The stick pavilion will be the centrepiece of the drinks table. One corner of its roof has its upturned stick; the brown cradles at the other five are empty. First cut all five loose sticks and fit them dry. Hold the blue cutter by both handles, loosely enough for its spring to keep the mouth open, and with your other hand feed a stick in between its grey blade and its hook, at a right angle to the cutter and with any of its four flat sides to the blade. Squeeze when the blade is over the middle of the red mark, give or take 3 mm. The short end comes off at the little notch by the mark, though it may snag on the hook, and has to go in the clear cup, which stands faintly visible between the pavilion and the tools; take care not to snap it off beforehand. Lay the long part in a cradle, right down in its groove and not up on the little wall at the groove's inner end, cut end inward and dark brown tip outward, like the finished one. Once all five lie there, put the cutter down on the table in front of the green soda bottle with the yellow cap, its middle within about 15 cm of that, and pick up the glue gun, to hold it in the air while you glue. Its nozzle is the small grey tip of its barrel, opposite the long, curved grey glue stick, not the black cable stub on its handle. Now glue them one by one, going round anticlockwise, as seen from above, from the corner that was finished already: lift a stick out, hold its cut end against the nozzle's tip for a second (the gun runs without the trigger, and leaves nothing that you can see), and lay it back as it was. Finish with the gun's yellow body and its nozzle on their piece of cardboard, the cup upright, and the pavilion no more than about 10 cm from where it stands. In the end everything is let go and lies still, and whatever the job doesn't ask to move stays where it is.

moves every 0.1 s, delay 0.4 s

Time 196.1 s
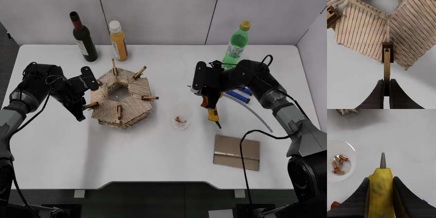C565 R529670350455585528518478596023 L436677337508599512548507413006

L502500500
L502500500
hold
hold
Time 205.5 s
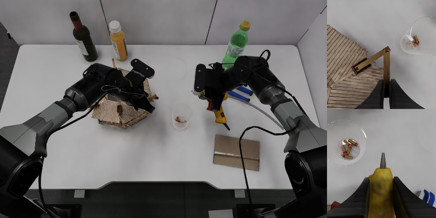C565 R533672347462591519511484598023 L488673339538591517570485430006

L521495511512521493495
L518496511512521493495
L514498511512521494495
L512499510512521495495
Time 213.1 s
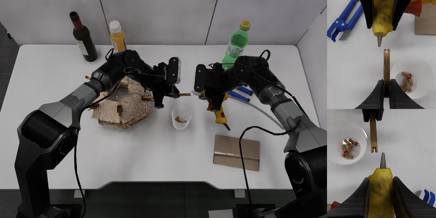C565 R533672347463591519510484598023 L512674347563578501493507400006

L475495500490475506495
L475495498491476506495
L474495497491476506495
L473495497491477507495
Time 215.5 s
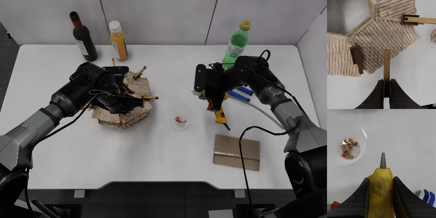C565 R533672347463591519510484598023 L472669328516598511599485494006

L489507502502495503495
L492507504502497502495
L493507505503498502495
L494508505503499502495
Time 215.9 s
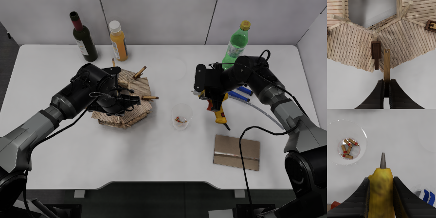C565 R533672347463591519510484598023 L468670328508599512599491511006

L494506505503499501495
L494503506
L494502506
L494501506
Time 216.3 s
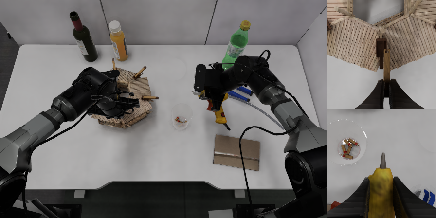C565 R533672347463591519510484598023 L467672327506599512599492514006

L493500506
L493500506
L494500505
L496500503
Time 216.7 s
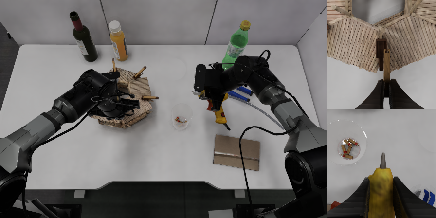C565 R533672347463591519510484598023 L467673327506599512599492513006

L497500502
L498500501
hold
hold
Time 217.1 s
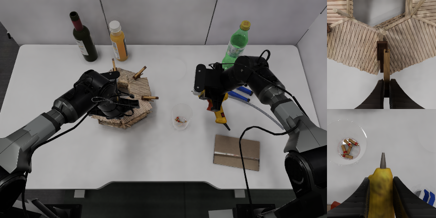C565 R533672347463591519510484598023 L467674327506599514599492513006

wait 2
L499501501
L498502502500499500495
L498504501
L499505500
L500506499
L500506499
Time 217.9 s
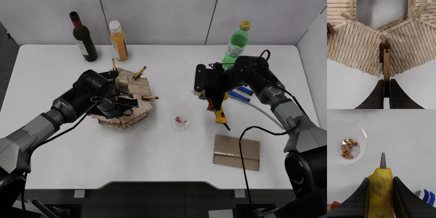C565 R533672347462591519510484598023 L466674328505599514599493514006

L501505499
L501504500
L501503500
L501503501
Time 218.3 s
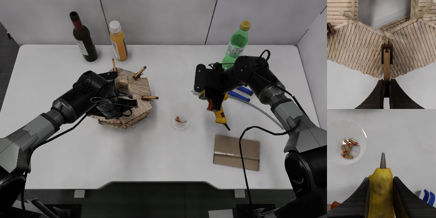C565 R533672347462591519510484598023 L465675328505599515599492515006

L500503501
L500502501
L500503501
L501503501
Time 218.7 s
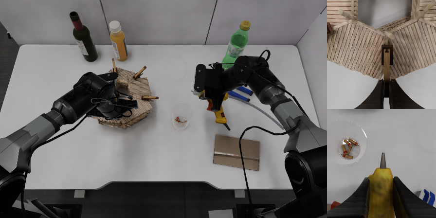C565 R533672347462591519510484598023 L465676328506599515599492515006

L501503501
L501503501
L500502501
hold
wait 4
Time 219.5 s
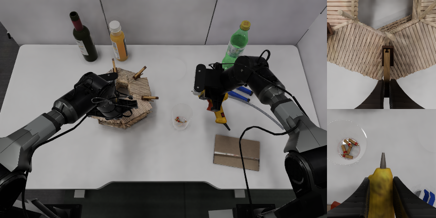C565 R533672347462591519510484598023 L465676328505599515599493515006

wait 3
R497499497500503502490 L500500499500499500516
R494499495500506505490 L501499499500499500516
R492499491499510508490 L501499499500499500511
R490497488499514511490 L502499499
R489497487498516513490 L501492500500501501500
R488496487498517514490 L501484502
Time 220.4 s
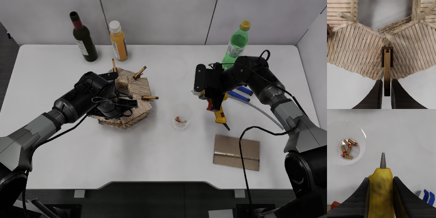C565 R532672347462590519512484598023 L465676328505599515599493515015

R488496487498517514490 L505485501501508501500
R488496488499517513490 L508491499502514501500
R491496490499515511490 L512496498503521501505
R493496492499513510490 L515496499504524501505
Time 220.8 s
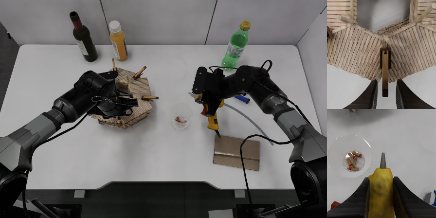C565 R529672343455586524527487595023 L466675330506599516598492515021

R496497495499508506490 L517495501504525500500
R498498497499504504490 L518494501504525500500
R499498498 L518495501504525500500
R500499498 L519496501503526499500
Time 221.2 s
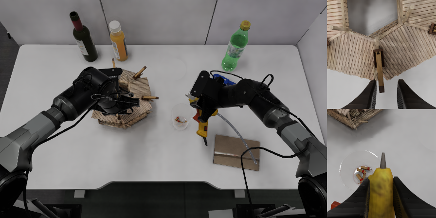C565 R526672340450580531544493589023 L467672330506598516600493500024

R501499498 L519496502503526499506
R501499498 L518496503503526500506
L518496504503525500505
L518496505503525500500
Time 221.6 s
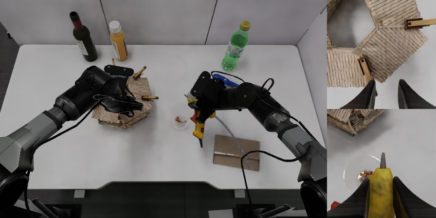C565 R525671339448579533549496587023 L471670331510598518596495472025

L519497505503525500500
L519497506503525500500
L518498506503525500505
L518499507503525501505
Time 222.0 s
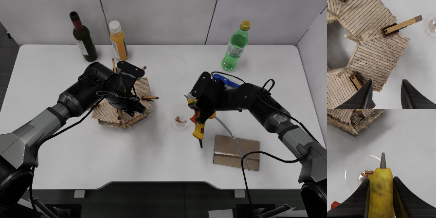C565 R525671338448578533549496587023 L476669334515597518584497447032

L516500507504525501500
L515500508504525501500
L515501507504525501500
L515500507504525501500
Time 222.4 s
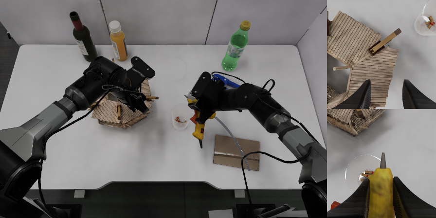C565 R525671338447578533549496587023 L481668338519596518566501425036

L513500506504524501500
L512500505504524501500
L509500501502516500500
L508501501502516500500
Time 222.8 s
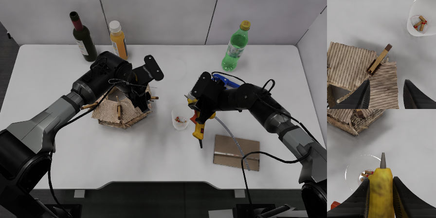C565 R525671338447578533549496587023 L486668342523596518542507410037

L507501501502516500500
L506500501501515500500
L506501501501516500500
L506501502501518500500
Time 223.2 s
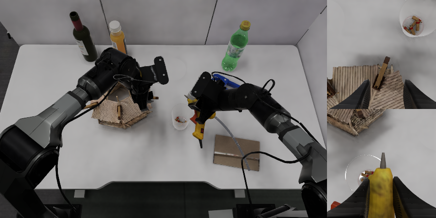C565 R525671338447578533549496587023 L490668344526595517519512403037

L506503501501518500500
L505504500500516500500
L504503498499509500500
L503501497499504499500
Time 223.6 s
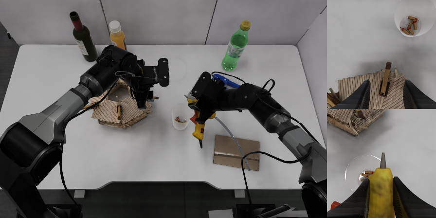C565 R525671338447578533549496587023 L492668346528595515501515401037

L502500496
L502500496
L502500496
L502500496
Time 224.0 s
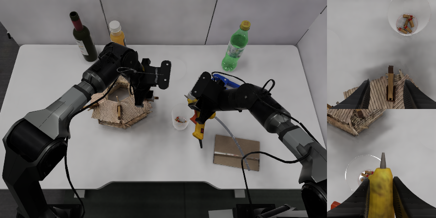C565 R525671338447578533549496587023 L493670347529595512486517402037

L501500497
L501499498
hold
hold
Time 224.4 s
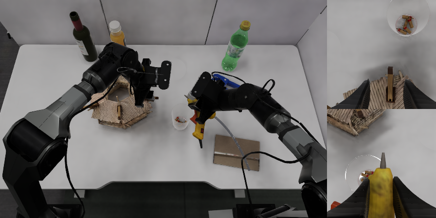C565 R525671338447578533549496587023 L493670347530595512485516402037

hold
L500506500499499501491
L501511500498499501491
L501514500498498501500
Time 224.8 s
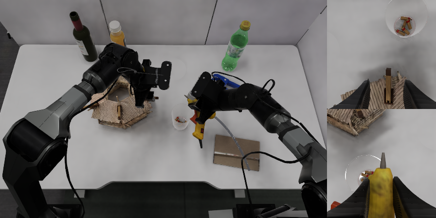C565 R525671338447578533549496587023 L493670346530595511486516402037

L502516501498498501495
L503516502
L503515502
L502513502
L503512502
